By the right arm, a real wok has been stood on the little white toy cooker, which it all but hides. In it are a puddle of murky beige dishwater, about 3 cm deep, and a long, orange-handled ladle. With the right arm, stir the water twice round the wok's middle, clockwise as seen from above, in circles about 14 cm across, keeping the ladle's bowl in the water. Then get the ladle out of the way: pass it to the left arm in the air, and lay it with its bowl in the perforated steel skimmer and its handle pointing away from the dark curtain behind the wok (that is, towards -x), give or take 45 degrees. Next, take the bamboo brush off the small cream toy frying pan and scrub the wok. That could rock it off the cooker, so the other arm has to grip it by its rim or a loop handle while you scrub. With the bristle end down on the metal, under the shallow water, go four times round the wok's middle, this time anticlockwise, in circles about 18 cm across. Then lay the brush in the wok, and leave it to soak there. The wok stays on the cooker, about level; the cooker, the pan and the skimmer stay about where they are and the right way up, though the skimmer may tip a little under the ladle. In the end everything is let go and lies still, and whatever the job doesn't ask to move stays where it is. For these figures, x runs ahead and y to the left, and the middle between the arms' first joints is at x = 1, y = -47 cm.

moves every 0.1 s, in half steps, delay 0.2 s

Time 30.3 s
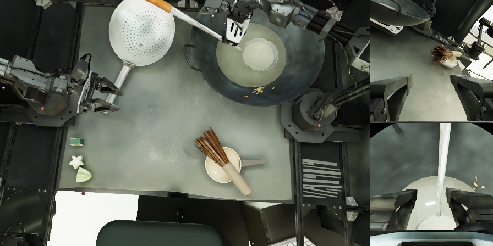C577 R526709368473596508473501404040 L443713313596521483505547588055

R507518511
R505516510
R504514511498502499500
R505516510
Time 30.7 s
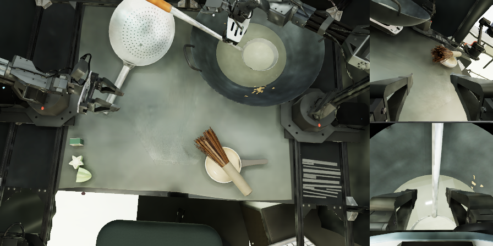C577 R528712371474596508472500404040 L443713313596521483505547588055

R506512508
R503508505
R502506504
R500504500
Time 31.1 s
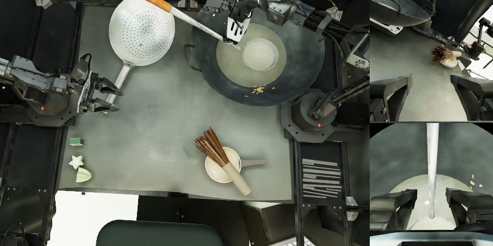C577 R528715372475596508471500404040 L443713313596521483505547588055

hold
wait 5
R496516502
R493532502
R490536502
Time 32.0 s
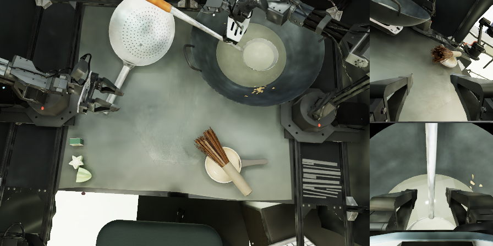C577 R528715372475597507471500404040 L443713313596521483505547588055

R492532501
R494518500
R493514499
R494514498
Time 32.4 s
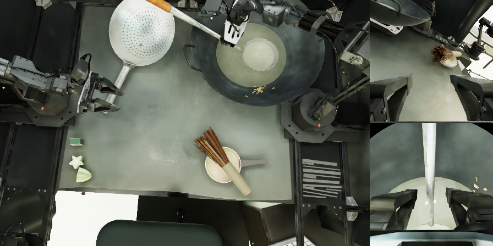C577 R527721373475597507470499405040 L443713313596521483505547588055

R494514500
R494514500
R494514500
R493512499
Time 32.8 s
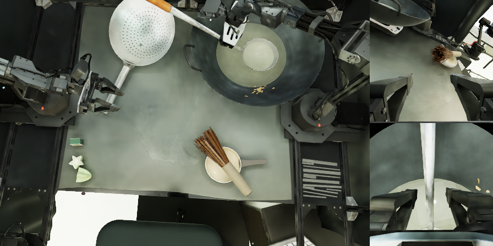C577 R527723373475597507470499405040 L443713313596521483505547588055

R494508498
R497504497
R495500496501498498495
R497500497501500498495
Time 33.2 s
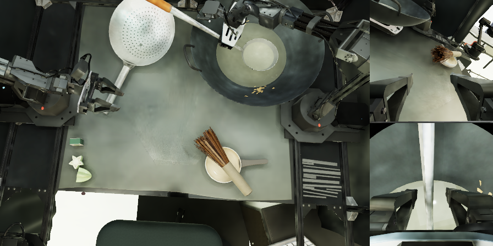C577 R527726374475597507470499405040 L443713313596521483505547588055

R497500497501498498492
R494496495502498501492
R495496496502498501492
R496496499502500501492
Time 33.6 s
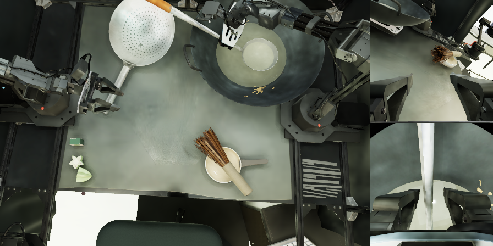C577 R527726374476597507470500405033 L443713313596521483505547588055

R498498499500500500492
R500498500500500500492
R499496502502500501492
R500498500500500500492
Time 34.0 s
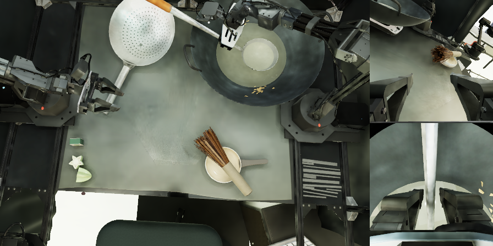C577 R526726373476597507470500404020 L443713313596521483505547588055

R500498500500500500493
R499498502500500500494
R500498503500500500495
R500496503502500501495
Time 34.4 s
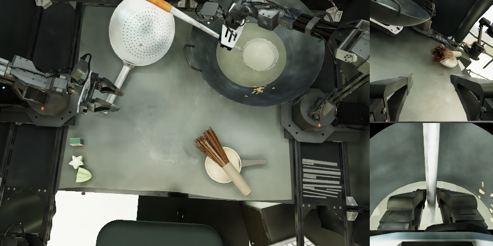C577 R526726373476597507471500404012 L443713313596521483505547588055

R500498503500502500506
hold
R500496503
hold
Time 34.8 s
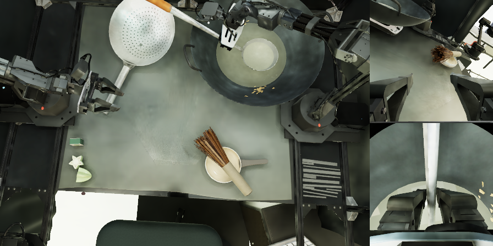C577 R526726373476597507470500404012 L443713313596521483505547588055

hold
hold
hold
R510482482504500511500
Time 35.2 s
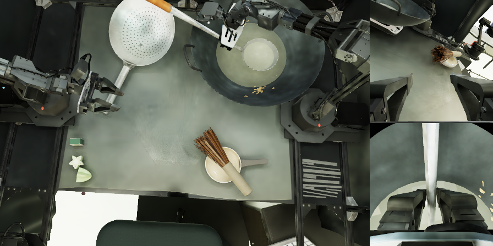C577 R526726373476597507470500405012 L443713313596521483505547588055

R521464463507498522500
R513450435509498529500
R500448419509500529500
R469458422506500526500
R445466432505498522500
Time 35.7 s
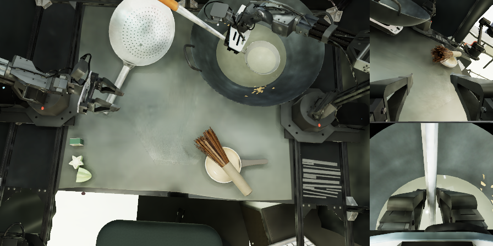C577 R528719367465593512470501405012 L443713313596521483505547588055

R441476450504498520500
R434480478504496520500
R426480503504496520500
R423482516504496520500
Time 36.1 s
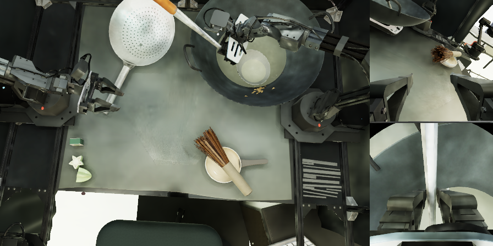C577 R520712357452587515470501405012 L443713313596521483505547588055

R429490537504496514500
R438498555502496507500
R445504568
R469504583499498502500
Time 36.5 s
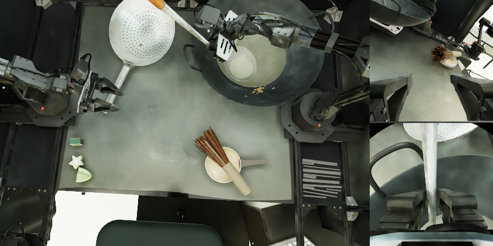C577 R509710361444582516473501404012 L443713313596521483505547588055

R487502589
R500500592
R501500561
R517500554500498503500
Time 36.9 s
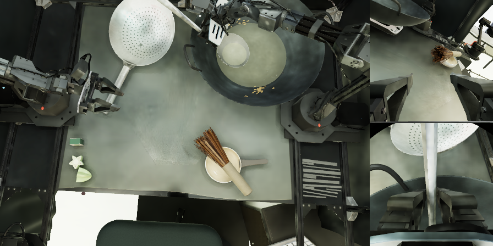C577 R505711374444582515475500403012 L443713313596521483505547588055

R533496554
R545494564
R534496553
R544496535499500502500
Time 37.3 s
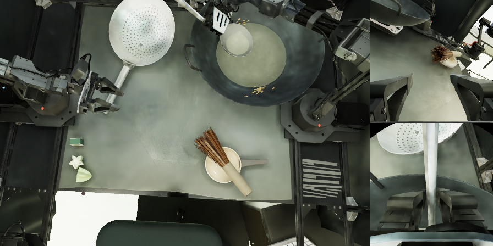C577 R509711383444581514477501403012 L443713313596521483505547588055

R554496520
R571492518499496502500
R585490504499498502500
R585490483
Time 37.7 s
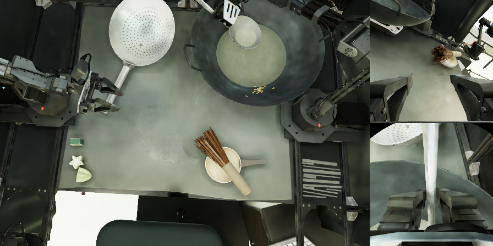C577 R515710389444582513478500403012 L443713313596521483505547588055

R579492465500498503500
R550498472
R539500457
R539502441499498502500
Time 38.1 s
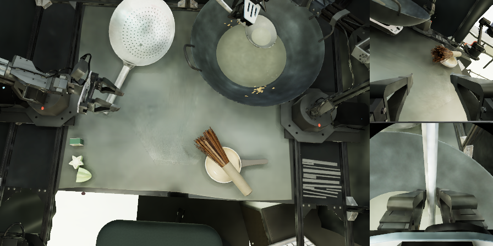C577 R531709388443581513479501402012 L443713313596521483505547588055

R545502428
R531502445
R516506440497498500500
R504508427
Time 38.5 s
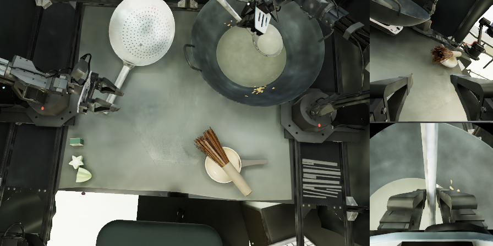C577 R537708379443581513480501402012 L443713313596521483505547588055

R497510411497496500500
R493510428497494500500
R478510434
R466512435
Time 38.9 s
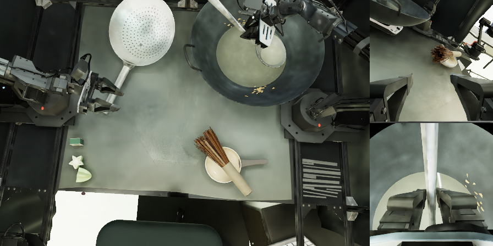C577 R539707368442581512481502402012 L443713313596521483505547588055

R453512426497496500500
R462510439498494499500
R454512456
R439512467498496499500
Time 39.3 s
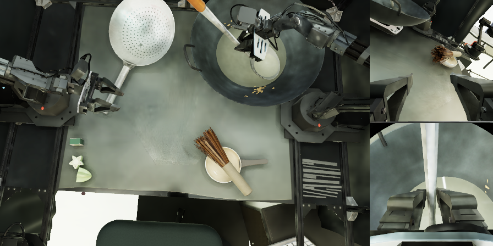C577 R534707358442581511482501402012 L443713313596521483505547588055

R422514465
R438508477
R436508495
R429508516498496499500
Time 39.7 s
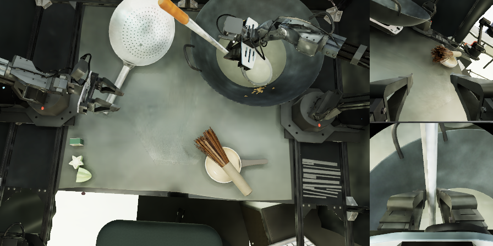C577 R524708350442581509485501401012 L443713313596521483505547588055

R414508521
R421508538500496500500
R430508551
R437506565500496503500
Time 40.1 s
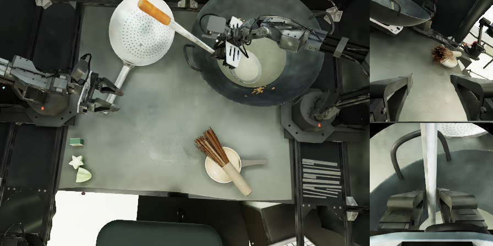C577 R513709353443582508486500401012 L443713313596521483505547588055

R460504579
R480502588499498502500
R492502590
R495498561
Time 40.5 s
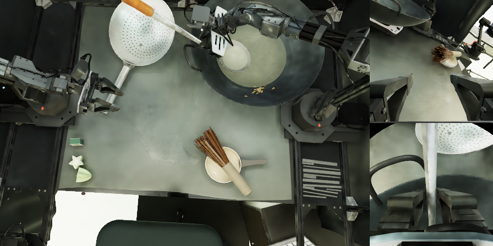C577 R504710361442581507490501401012 L443713313596521483505547588055

R512500554499498502500
R526496559
R537496568
R528494553
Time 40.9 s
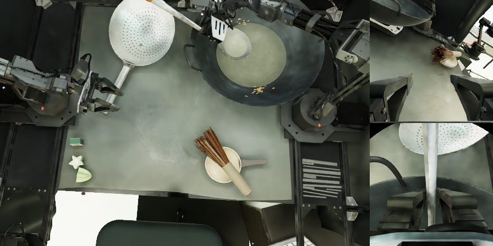C577 R504711373443582506490500400012 L443713313596521483505547588055

R541496538499500502500
R553494527500496503500
R567492526500494503500
R583490510
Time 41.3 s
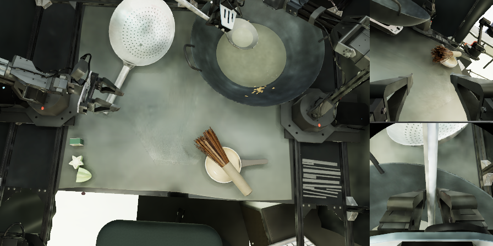C577 R512710383443582505492500400012 L443713313596521483505547588055

R586492489
R583494473497498503500
R553496477
R545500462
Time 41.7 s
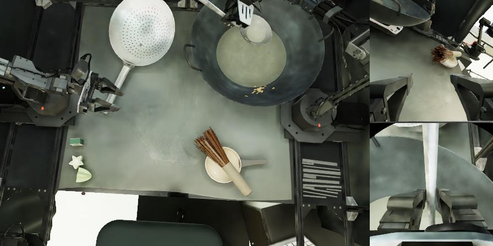C577 R526709385442582504494501400012 L443713313596521483505547588055

R547504448497500500500
R553504432497498500500
R540502450
R525506443497498500500
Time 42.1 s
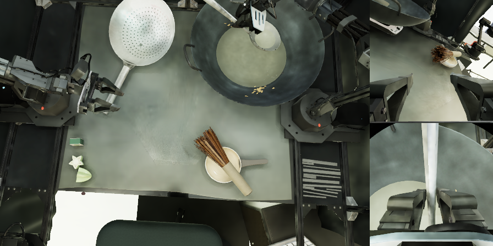C577 R534708378442581503496501400012 L443713313596521483505547588055

R513508429
R508510413497496500500
R501508428
R486510430
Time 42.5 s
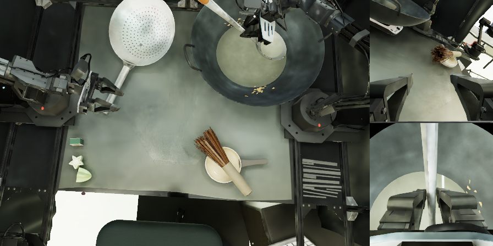C577 R539707370442581504496501400012 L443713313596521483505547588055

R470512430
R458512420
R468512439
R458512457
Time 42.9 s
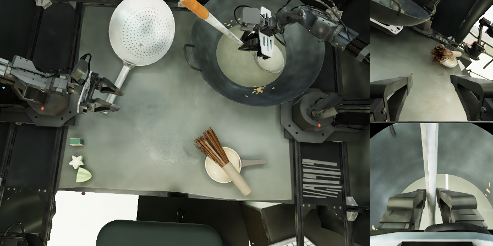C577 R536707356441581503497501400012 L443713313596521483505547588055

R445516466
R430516465
R442510472
R448506490
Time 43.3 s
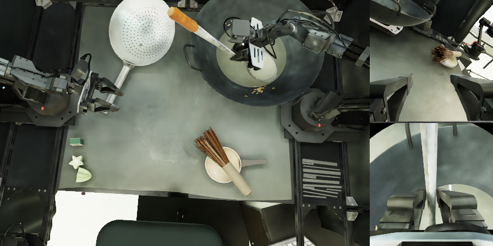C577 R528708348441581503497501400012 L443713313596521483505547588055

R452506504
R454506508
R458504506
R466504503
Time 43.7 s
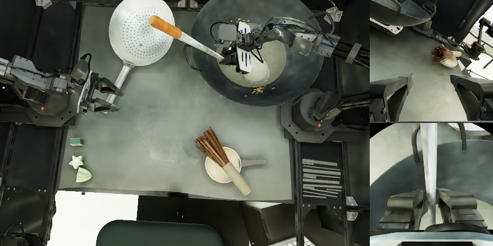C577 R521709346441581502498501400012 L443713313596521483505547588055

R470504501
R472502502
R473504501
R475506502
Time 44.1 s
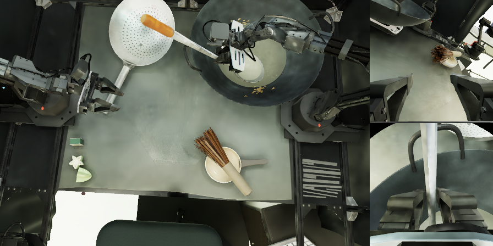C577 R516709347441581502498501400012 L443713313596521483505547588055

R475504502
R480502499
R486504498
R490504497
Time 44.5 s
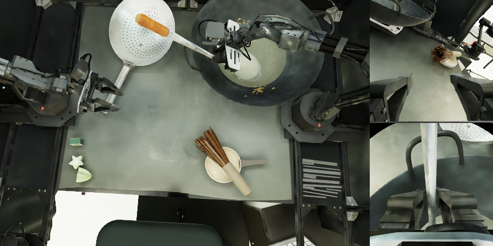C577 R513709348442581502498501400012 L443713313596521483505547588055

R490502497
R490502497
R488500498
R491502498
R495502496
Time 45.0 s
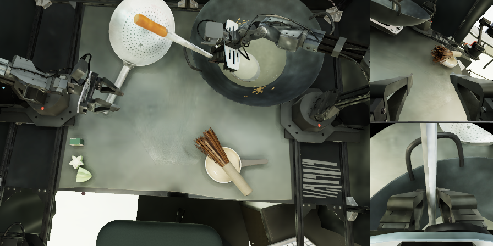C577 R513710348442581502498501400012 L443713313596521483505547588055

hold
hold
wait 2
R499488502502496491490
R499478502504494483490
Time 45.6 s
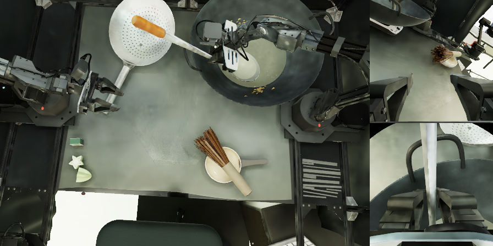C577 R512710348441581501498500400012 L443713313596521483505547588055

R500468506507488470490
R505462512511482462490
R510460519512480458490
R515460526512480458490
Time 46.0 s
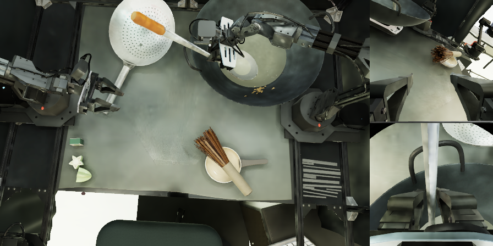C577 R511706348451587500502502400012 L443713313596521483505547588055

R521466534512482458490 L519484493506504505500
R526468538512484458490 L538470483512508510500
R530476541511484462490 L551448483518508516500
R531482544511484465490 L554438486521508518500
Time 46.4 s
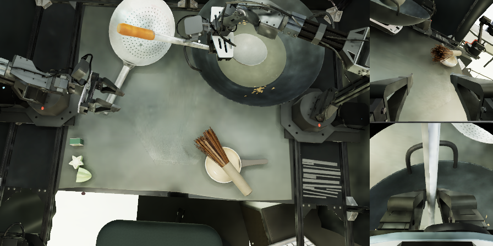C577 R512700352473596501514505401012 L445712313596523482506545589055

R531484544509486471490 L550436485521508518500
R529488540508490475490 L545432493521506518500
R526490538506494481490 L541426504523504517500
R527494539506496484490 L536424507521502515500
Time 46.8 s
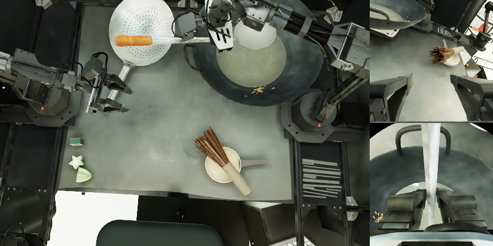C577 R515697357492600504525506403012 L453703311592536482505535594055

R522494529505498488490 L533424517517498517500
R519494521504500493490 L531420526517494517500
R514494512 L528420535520494517500
R512494510 L526426543517490517500
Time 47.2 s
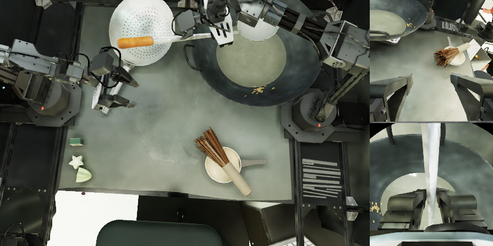C577 R517697361499600506528506404012 L459691312587548487503523597055

R512496510 L526428553517488517500
R512496513 L525430558515486516500
R509496508 L528440563514484514500
R508496506 L533450570511482515500
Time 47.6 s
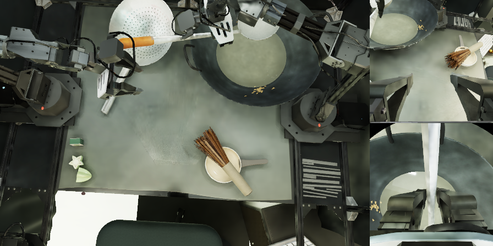C577 R518697361500600506528506404012 L464680319581559497496512599055

R505496504 L534456571510482513500
R501496498 L537468576507480511500
R496496492 L539480578504480508500
R493496489 L538488579505482507500
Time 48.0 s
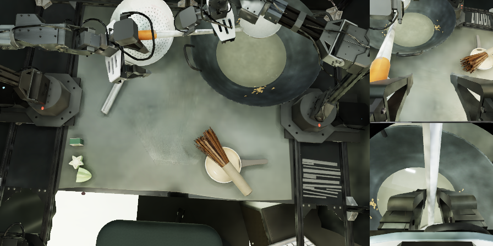C577 R520697364501600507526507404012 L470674330574567508486504599055

R495496488 L525488560503486503500
R493496489 L520492551502488501500
R493498489 L516496545502490501500
R495496490 L515498547503490500500
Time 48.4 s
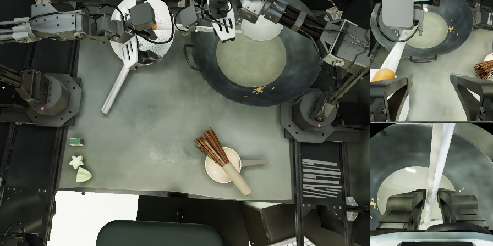C577 R520697364501600507526507404014 L476674339570570514478502598054

R496498492 L511494546501490498500
R495496493 L509492542501490498500
R498496496 L508490541503492497500
R500498497 L506488536503492497500
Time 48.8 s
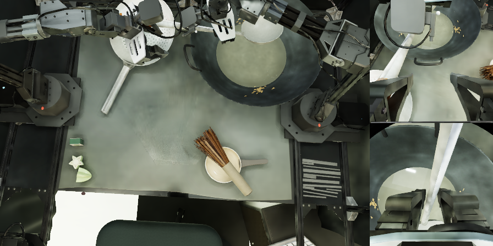C577 R519696364501600507526507404015 L479676344568572516475502597054

L506488536503492497500
L505490538501492498500
L505488538503492497500
L501486533503492497500
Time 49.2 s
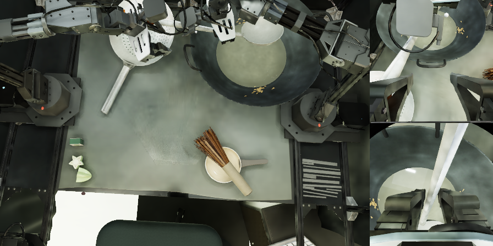C577 R519696363501600507527507404016 L481677346567572517473502596054

L497484529503494497500
L495484527503494497500
L495484525503494497500
L495484527503494497500
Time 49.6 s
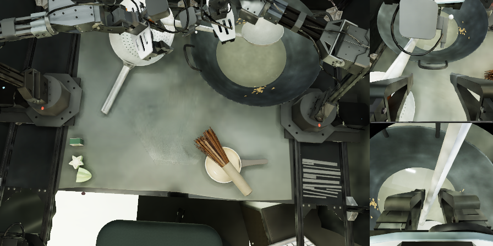C577 R519696363501600507527507404017 L481677347567572518473502596054

L495484527503494497500
L495486522503494497500
L496492515
L496490507
L497494503
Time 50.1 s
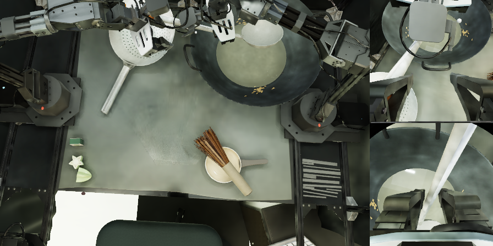C577 R519696363500600508527507404018 L481676350567572519471501596054

L496492505
L497494503
L497494503
R503500500498510499490 L497494503
R501502498494520498490 L497494503
R503502500491532495490 L493488502498502499500
R503504505490540494490 L490482497498506499500
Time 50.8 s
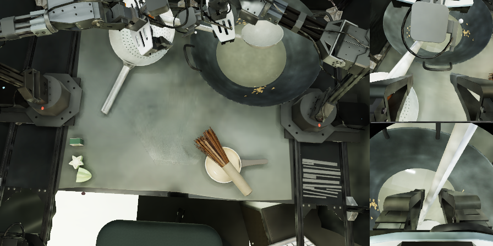C577 R519696362501600507526507404018 L481676350567572520470501596054

R504512511492546488490 L484480494499514502500
R507516519494548482490 L482482490497518503500
R512516523504540474484 L484488494496518502500
R513516524512530468485 L486494498494518500500
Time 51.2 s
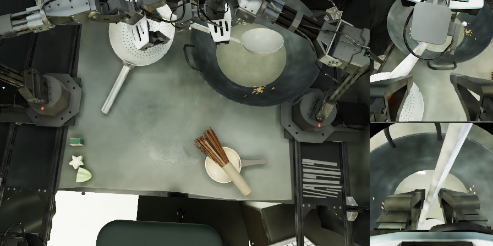C577 R518694360504600502509502400016 L479674353566572519473499596054

R515516523523516470486 L486502504496518502500
R512516520526506475486 L488504505497516500500
R507516516521500481490 L490506505497512500500
R505516510513500488490 L491510508497510500500
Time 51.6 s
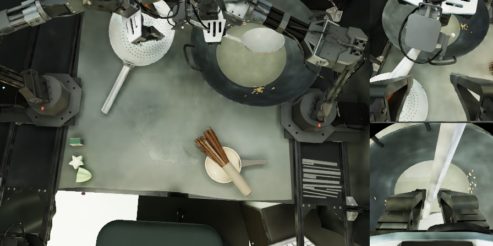C577 R519694361517598507497508400014 L476674355566574512482500598054

R503518503509498489490 L492512509497508500500
R503520503508498491490 L492516509497506503500
R504520501506498492490 L491516511497504503500
R503518500508498494490 L491520511497506503500
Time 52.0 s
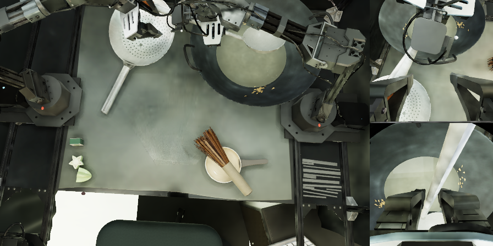C577 R520694364522596519500520402016 L475674357568573507489500599054

R504516501505498494490 L494520510497504503500
R504512498 L495518506
R505510497 L497514503
R505510497 L500516500
